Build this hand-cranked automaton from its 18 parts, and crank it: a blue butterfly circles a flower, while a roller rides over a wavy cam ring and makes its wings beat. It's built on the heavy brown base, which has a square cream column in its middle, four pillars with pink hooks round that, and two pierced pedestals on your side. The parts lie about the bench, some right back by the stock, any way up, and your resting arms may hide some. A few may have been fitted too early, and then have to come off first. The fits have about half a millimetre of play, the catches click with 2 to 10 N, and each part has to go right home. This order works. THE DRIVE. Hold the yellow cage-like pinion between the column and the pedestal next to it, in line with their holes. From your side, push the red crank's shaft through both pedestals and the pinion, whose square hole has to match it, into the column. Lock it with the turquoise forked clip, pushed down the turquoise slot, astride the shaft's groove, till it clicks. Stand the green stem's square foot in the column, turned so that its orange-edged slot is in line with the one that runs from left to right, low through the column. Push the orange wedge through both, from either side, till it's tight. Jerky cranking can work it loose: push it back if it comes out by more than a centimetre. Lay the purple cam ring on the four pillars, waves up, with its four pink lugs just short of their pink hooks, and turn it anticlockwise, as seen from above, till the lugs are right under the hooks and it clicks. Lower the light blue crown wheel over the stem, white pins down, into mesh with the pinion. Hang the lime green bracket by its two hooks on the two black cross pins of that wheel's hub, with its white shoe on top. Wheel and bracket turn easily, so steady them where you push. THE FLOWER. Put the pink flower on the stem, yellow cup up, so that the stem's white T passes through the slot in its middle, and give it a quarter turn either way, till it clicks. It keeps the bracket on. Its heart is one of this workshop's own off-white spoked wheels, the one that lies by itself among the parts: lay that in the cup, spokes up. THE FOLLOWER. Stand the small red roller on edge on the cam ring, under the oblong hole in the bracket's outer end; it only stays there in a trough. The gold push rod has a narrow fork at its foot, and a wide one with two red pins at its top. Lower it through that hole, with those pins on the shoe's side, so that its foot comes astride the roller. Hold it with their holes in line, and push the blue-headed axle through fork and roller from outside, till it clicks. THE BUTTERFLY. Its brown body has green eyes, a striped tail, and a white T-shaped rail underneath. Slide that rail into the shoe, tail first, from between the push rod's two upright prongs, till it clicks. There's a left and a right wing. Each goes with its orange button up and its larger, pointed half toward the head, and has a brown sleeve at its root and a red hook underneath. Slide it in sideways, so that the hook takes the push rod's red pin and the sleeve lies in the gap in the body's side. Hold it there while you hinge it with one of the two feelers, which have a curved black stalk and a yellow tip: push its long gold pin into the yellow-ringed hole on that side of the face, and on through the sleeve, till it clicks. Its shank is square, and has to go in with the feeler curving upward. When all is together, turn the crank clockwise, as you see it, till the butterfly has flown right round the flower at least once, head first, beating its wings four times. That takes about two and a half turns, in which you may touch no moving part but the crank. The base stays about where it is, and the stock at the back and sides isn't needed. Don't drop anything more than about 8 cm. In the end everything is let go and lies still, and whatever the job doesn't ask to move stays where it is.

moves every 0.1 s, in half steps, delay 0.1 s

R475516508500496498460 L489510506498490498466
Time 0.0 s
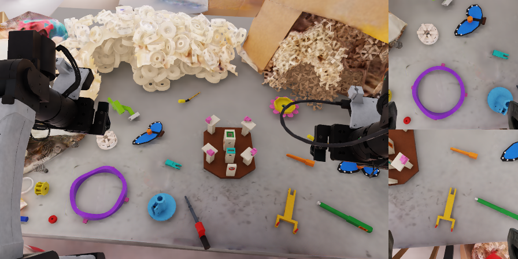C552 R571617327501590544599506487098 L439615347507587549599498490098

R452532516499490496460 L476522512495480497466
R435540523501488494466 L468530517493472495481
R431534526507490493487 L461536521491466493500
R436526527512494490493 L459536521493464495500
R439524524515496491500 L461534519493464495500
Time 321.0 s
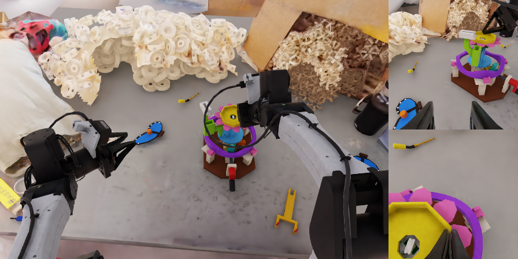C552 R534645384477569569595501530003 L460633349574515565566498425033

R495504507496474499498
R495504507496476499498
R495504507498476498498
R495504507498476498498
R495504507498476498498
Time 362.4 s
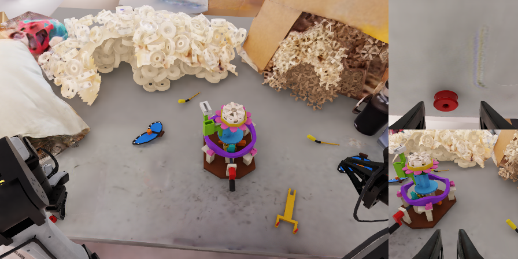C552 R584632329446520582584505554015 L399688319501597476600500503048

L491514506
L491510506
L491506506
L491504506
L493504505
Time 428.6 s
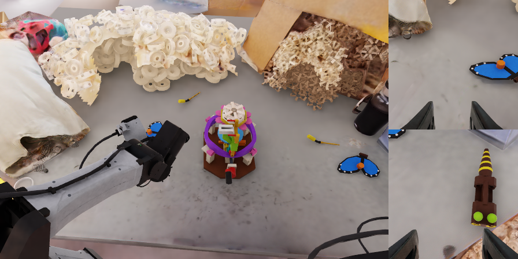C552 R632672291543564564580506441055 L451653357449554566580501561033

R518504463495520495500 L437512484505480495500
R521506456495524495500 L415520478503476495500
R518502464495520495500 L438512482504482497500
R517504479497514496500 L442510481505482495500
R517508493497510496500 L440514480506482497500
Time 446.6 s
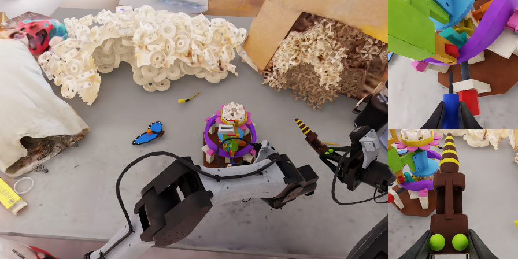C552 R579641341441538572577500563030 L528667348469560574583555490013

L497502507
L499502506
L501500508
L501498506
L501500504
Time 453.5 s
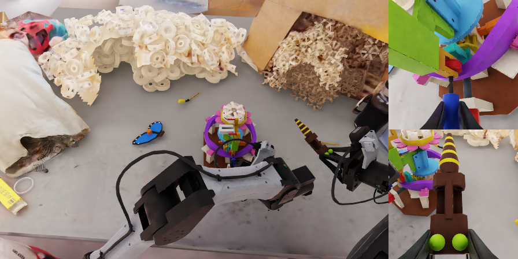C552 R579641341441538572578500563030 L528667351470552580584555497013

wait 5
L502504500
L502506500
L502506500
L502506500
L502506500
L502506500
L502504500
L500504500
L502504500
L502504500
hold
hold
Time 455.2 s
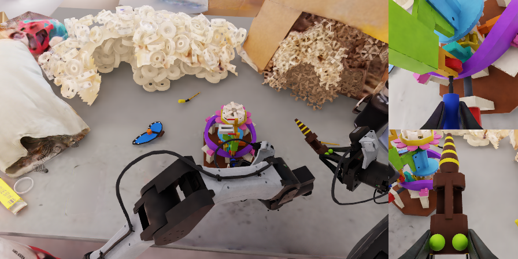C552 R579641341441538572578501563030 L528667351469552580583555496013

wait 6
L499502504
L495502509500498500490
L497502509
L497502509
L497502509
L496502511
L496502511502498502490
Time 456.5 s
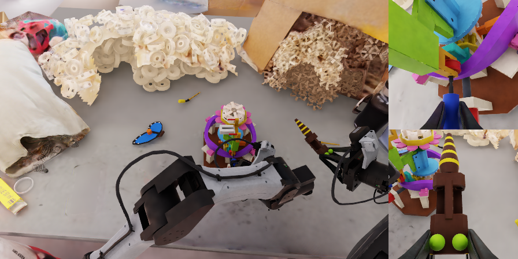C552 R579641341441538572578500563030 L529667351470553580584554496013

L496502513
L496502511
L496502511
L495502509
L495502509
L495502507
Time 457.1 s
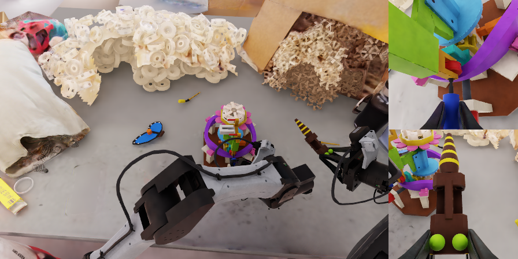C552 R579641341441538572578501563030 L528668352469553579584554497013

L497500505
L499500504
hold
hold
hold
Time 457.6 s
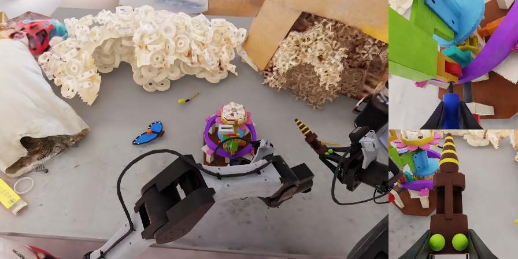C552 R579641341441538572578501563030 L528668353469552580584555497013

hold
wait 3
L498500500502500500506
L498500502
L498500502
L497500505502502502500
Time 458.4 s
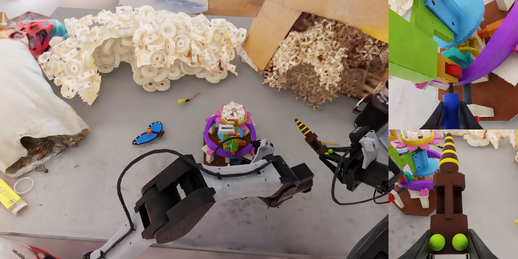C552 R579641341441538572578501563030 L528668353469552580584554497013

L497500505
L497500505
L496500503
L496500503500502500500
L496500503
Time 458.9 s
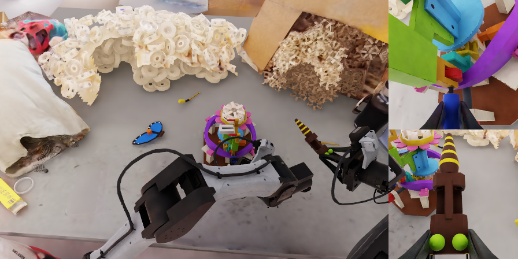C552 R579641341441538572578501563030 L528668354469550581583555498013

L496500503500500500500
hold
L498500500500500498500
hold
L498500500
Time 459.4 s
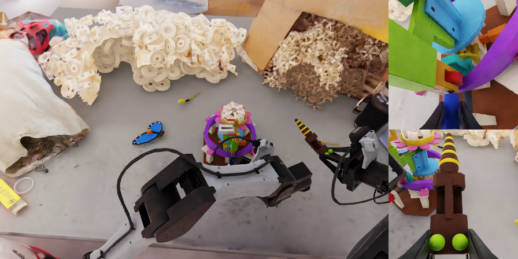C552 R579641341441538572578501563030 L528668355469549582583556498013

L498500500500502500500
L496500501
L496500501
L498498500
L498498502
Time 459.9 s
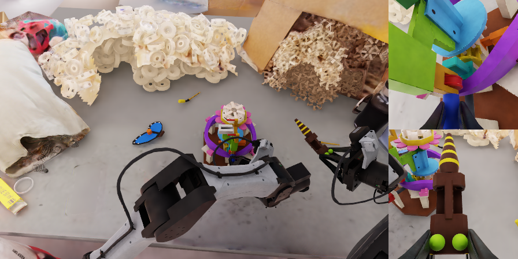C552 R579641341441538572578501563030 L528668356469546583582557499013

L497496507497500496500
L495494509499498494500
L494492513501496492500
L493490517503494491500
L491488520503494491500
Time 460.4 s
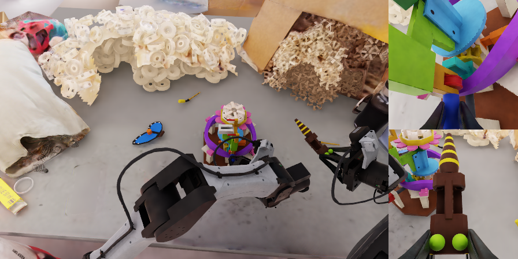C552 R579641341441538572578501563030 L528668356469546583581558498013

L491488520503494491500
L491488520503494491500
L491488520503494491500
L491488520503494491500
L491488520503494491500
L491488520503494491500
L491488520503494491500
L491488520503494491500
L498492511501498492500
L506498499497500494500
L498498502497506494500
L491496506497510492500
L487496506497514492500
L489496508494516491500
L493496509494518491500
L493494509495520493500
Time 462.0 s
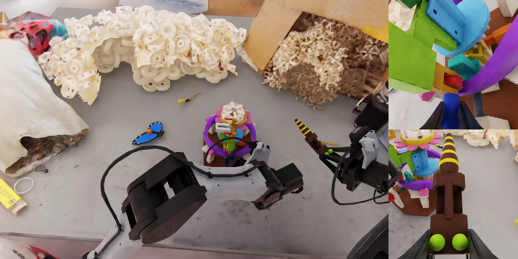C552 R579641341441538572578501563030 L525668356476544586581559493013

L493494509493522493500
L491492510493522495500
L491492510493524495500
L492490512495526497500
L490490512495528497500
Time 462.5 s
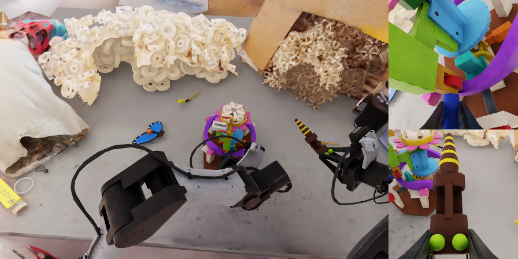C552 R579641341441538572578501563030 L522667357487545589579559482013

L490488514495528497500
L488488514496532499500
L488488514496534501500
L487486516498536502500
L487486516499536504500
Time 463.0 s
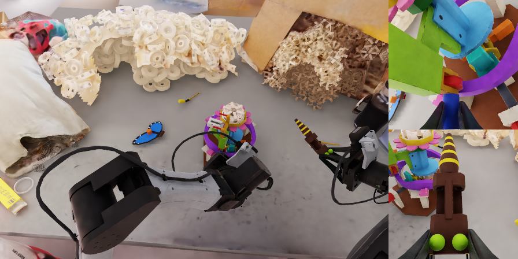C552 R579641341441538572578501563030 L518666358501545589574560469013

L487484518501538504500
L487484520503540506500
L487486520505542505500
L488488522507544505500
L488490524507544507500
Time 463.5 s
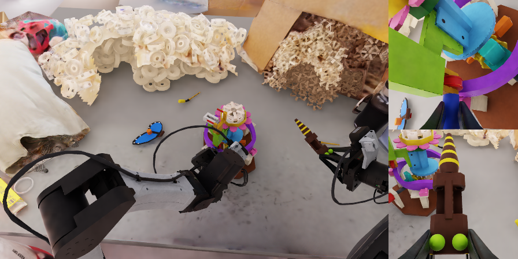C552 R579641341441538572578501563030 L514664361518544588563564455013

L490492524509546507500
L490492524512546508500
L492494524512546508500
L494494523513546508500
L496492523515546508500
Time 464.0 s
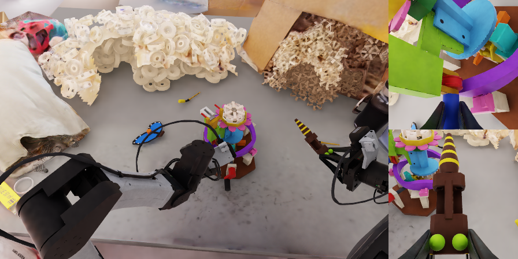C552 R579641341441538572578501563030 L509665365536542583545570445013

L498494523517546505500
L500496522519546505500
L502498522521546505500
L504500522523546506500
L504504522523546506500
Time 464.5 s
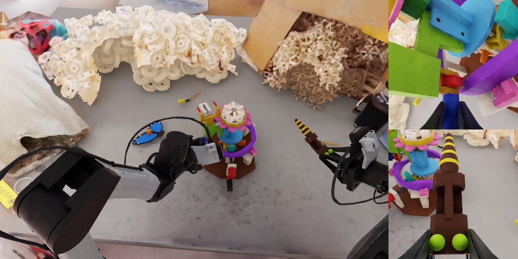C552 R579641341441538572578501563030 L507665370554537576527577443013

L506508521523546506500
L506510521523546506500
L505512519523546506500
L508512511515536504500
L509514507513532504500
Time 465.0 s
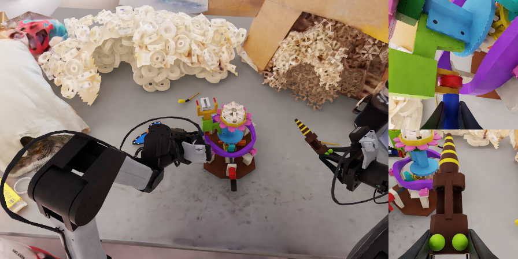C552 R579641341441538572578501563030 L505665376570527566512587452013

L507516505511530504500
L507514507511530502500
L512494508516532499500
L512494508518532499500
L510496509518532499500
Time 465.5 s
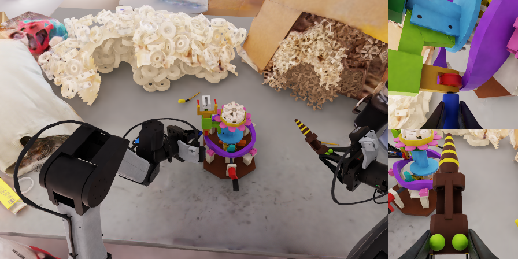C552 R579641341441538572578501563030 L504668379577525558504590456013

L511494504516528497500
L510494496510520496500
L509496492506514497500
L509496492504512497500
L509496492502512498500
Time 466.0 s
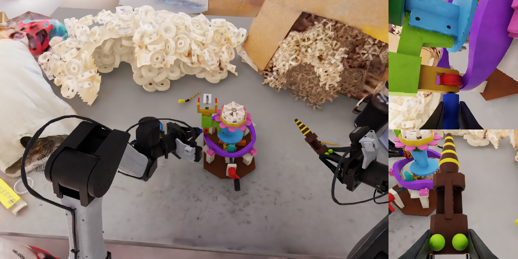C552 R579641341441538572578501563030 L504668380581522554500592461013

L509496492502510498500
L509496492502510498500
L509496494502508498500
L509496494502506498500
L509494494
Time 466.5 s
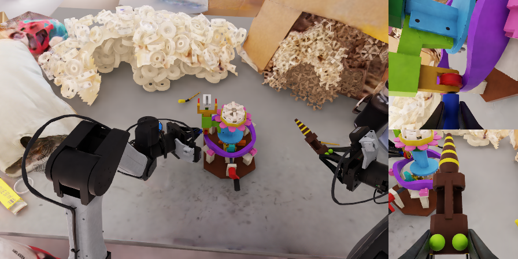C552 R579641341441538572578501563030 L504669380583521552500592462013

L507494495
L506496497
L506496497
L504496497
L502496500
L500496500
L500496500
L502496500
L500496500
R492468524488498498490 L500496500
R481434546475496496490 L500496502
R464414561462498492490 L500496500
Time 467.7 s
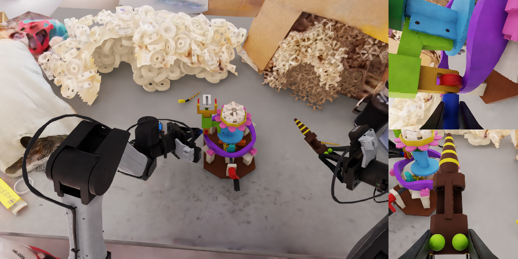C552 R578637344441541569576501565030 L505669379583521551500592462013

R453426559452502492490 L500496500
R440460540440512494490
R437478533436518492490
R437490525441524488490
R441492522447528485490
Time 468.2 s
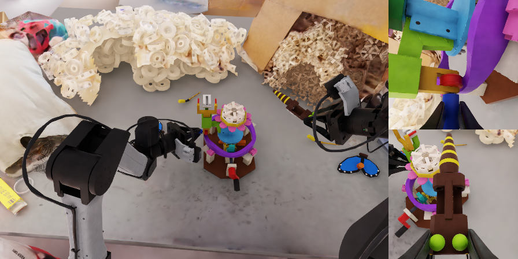C552 R562620355444561556574508567030 L505668380583521551500593462013

R460500515457530485490
R463502518465534484490
R461504521470538481490
R459500523476534480490
R456494530486538478490
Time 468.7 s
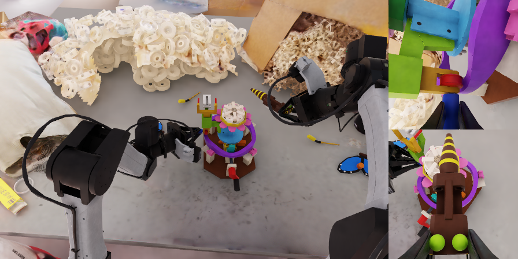C552 R547617357457577547582512556030 L505668380583521551500593463013

R457494534492542477490
R461498533494544479490
R456490540505546483490
R455488546513550484490
R459488547518548487490
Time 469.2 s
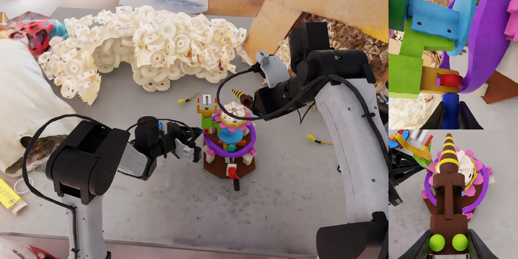C552 R532617358474584548591505541030 L505668380583521551500593462013

R453490546525548490490
R453494546530550495490
R461492543530546497490
R454484538537544502490
R451476537544546507490
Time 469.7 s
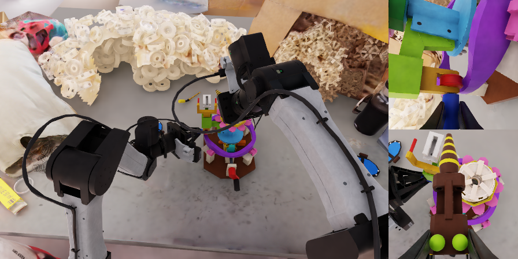C552 R517622361487582556597498525030 L505668380583521551500593462013

R461476533542540507490
R475472533538534510490
R491466534536530510490
R499466531534528509490
R494470525532524507490
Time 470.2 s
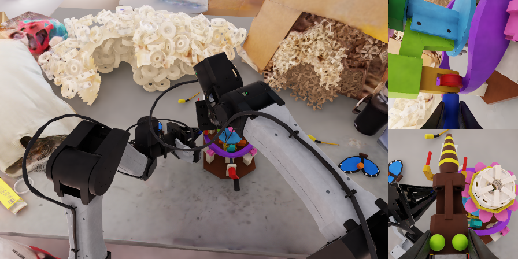C552 R509625362494576565599498512030 L505668379583521551500593462013

R489474522530520507490
R491480520528518508490
R495480521528518508490
R497480521526516508490
R498478525526516508490
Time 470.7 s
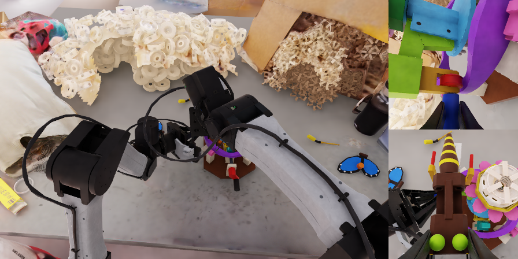C552 R506629361496572569600499507030 L505668379583521551500593462013

R501478528524514508490
R504474526523512506490
R507474527521512505490
R509476527521512505490
R511474527521510503490
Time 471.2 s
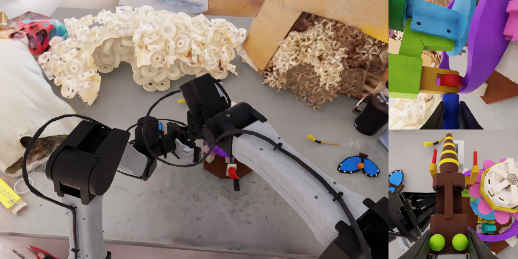C552 R505631362496570571600500505030 L505668379583521551500593462013

R511480529519510503490
R511482529519510503490
R511478529519510503490
R511478527516510501490
R510474525516510501490
